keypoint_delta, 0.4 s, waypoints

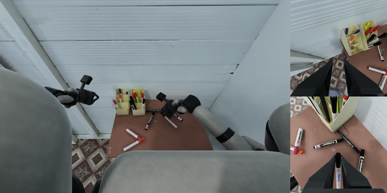R 105 568 413, -44 84 32, 62 2 79, 15. L -294 461 447, 25 71 66, 94 0 -35, 29. Base. Camera 665, 0 72 70, 100 0 0

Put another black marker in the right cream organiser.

R490472490450432547430432524 L500500500504501498496500501 B500500500
